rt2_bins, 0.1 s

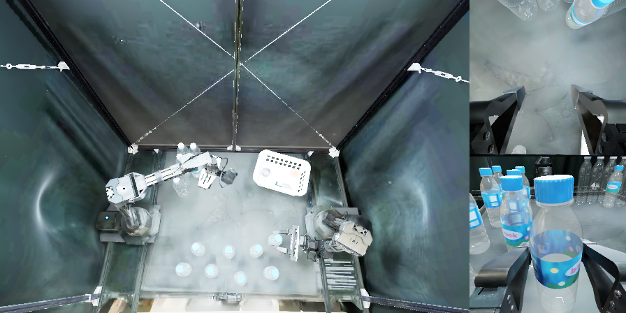R -81 -186 107, 16 99 -2, 99 -16 3, 50. L 167 113 211, -1 2 -100, 94 -34 -1, 58. Camera -230 13 1252, 45 -1 -90, 1 -100 2

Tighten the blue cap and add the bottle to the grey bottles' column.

0 135 137 128 128 128 128 140 123 123 128 127 128 131 20
